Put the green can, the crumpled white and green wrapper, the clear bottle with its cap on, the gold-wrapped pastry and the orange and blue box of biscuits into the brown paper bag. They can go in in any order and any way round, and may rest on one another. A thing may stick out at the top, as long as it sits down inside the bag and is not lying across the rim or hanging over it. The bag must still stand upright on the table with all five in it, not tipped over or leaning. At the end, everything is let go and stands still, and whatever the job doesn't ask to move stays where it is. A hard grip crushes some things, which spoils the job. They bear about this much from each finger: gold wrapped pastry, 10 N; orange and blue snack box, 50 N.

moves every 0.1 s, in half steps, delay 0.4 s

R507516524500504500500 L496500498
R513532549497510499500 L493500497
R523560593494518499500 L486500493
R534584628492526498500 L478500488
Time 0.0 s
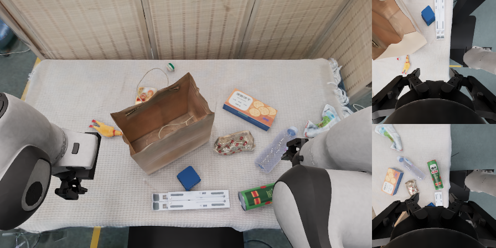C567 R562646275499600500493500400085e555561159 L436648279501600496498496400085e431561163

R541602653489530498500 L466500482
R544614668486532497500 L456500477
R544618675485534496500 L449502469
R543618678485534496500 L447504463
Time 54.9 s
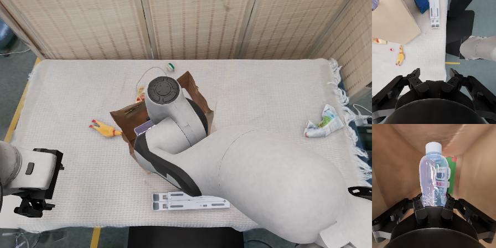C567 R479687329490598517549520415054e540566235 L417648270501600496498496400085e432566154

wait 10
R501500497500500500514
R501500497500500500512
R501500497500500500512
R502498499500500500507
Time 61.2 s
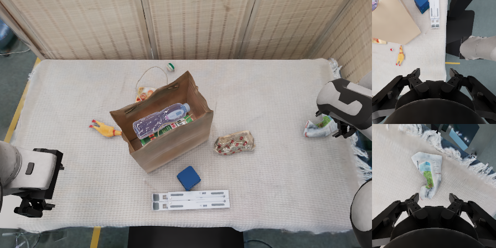C567 R629696331501600499545499411084e578573243 L417648270501600496498496400085e432566154

hold
hold
hold
hold
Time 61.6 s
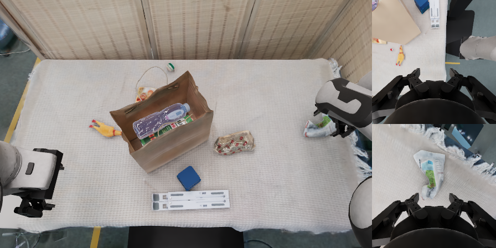C567 R628698332500600500546500411084e578573244 L417648270501600496498496400085e432566154

hold
R496498498
hold
hold
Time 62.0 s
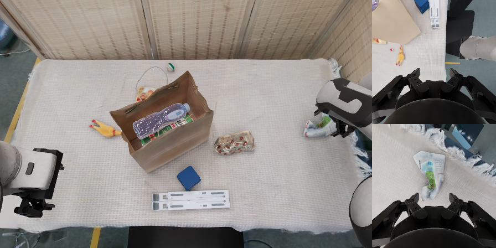C567 R629698332500600500546500411084e578574244 L417648270501600496498496400085e432566154

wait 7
R494502506500504500500
R489506517499506498500
R488528518499508498500
R487548520499508498500
R493572519499506498500
R499588517499506498500
R503594515501506497500
R505592516501506497500
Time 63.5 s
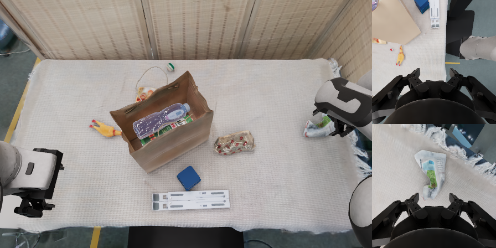C567 R627699333499600500546500411084e579575245 L417648270501600496498496400085e432566154

R505564518
R505538518
R506514520
R506502520
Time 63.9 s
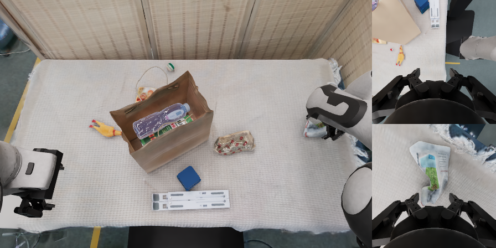C567 R626711333499600500545500411084e580579249 L417648270501600496498496400085e432566154

R505500518502504499460
R504504514502504499460
R502506511500504500460
R501506509500504500460
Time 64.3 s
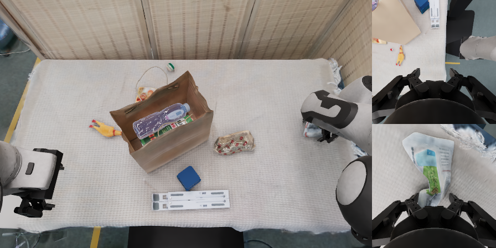C567 R626715334500600500545500411084e581582252 L417648270501600496498496400085e432566154

R501508509500504500460
R499510506500504500460
R501508504500504500460
R501508504500502500460
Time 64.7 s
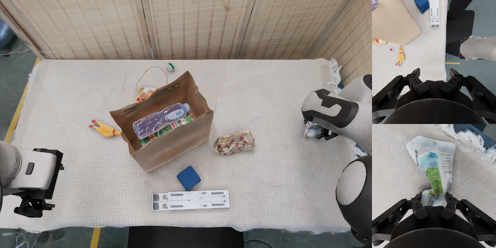C567 R627714335500600500545500411060e581582252 L417648270501600496498496400085e432566154

R501508504
R499508503
R499508503
R500508500
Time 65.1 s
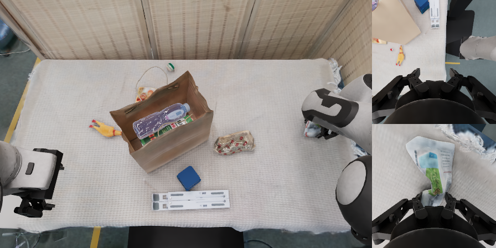C567 R627714335500600500543500410060e581582252 L417648270501600496498496400085e432566154

R500508500
R500508500
R500508500
R499508498
R499508498
R499508498
R499508498
R499508498
R499480498
R499454498
R491402497
R483354492
R444330484
R409324474
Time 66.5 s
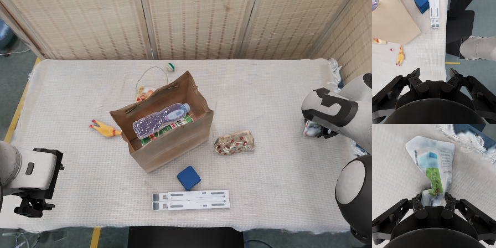C567 R627714336500600501543501410059e580581251 L417648270501600496498496400085e432566154

R370342463496496498490
R348364452495494496490
R341380444495494496490
R345388439495494496490
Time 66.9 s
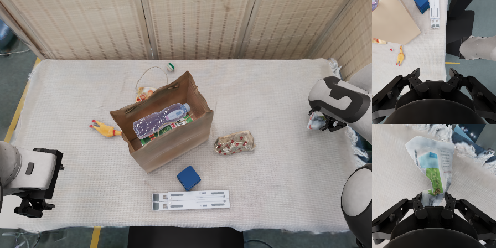C567 R623696339499600502542503409059e577574245 L417648270501600496498496400085e432566154

R351388438495494496490
R358388438497496495490
R362388440497496495490
R363388442497496495490
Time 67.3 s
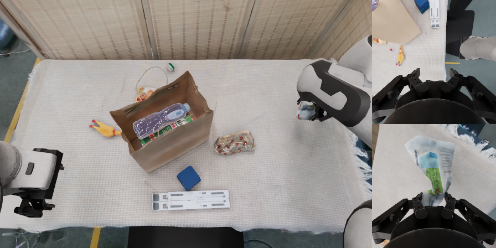C567 R599678339498600502545502411058e568564235 L417648270501600496498496400085e432566154

R364390443498496494490
R365390445498496494490
R367394444498496494490
R368398448497496492490
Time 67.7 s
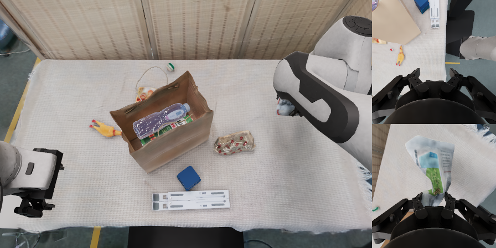C567 R575662336497600501546502411058e561558224 L417648270501600496498496400085e432566154

R365406452498496494490
R361414460498496494490
R355432462498498494490
R351444464498500494490
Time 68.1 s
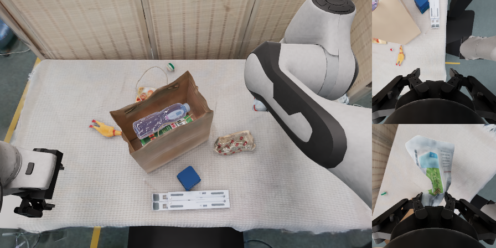C567 R551647331497600501548502412058e556555215 L417648270501600496498496400085e432566154

R348464466498500494490
R346476467498500494490
R345488473498500494490
R346498477498500494490
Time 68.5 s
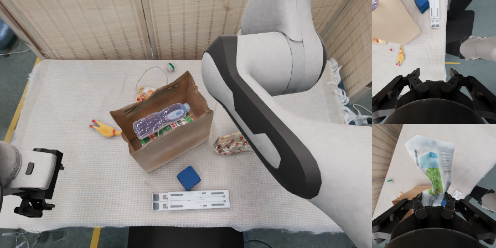C567 R526637328497600501550502413058e552555211 L417648270501600496498496400085e432566154

R349502482497502492490
R351502486497502492490
R376500491497500492490
R401498496500500493490
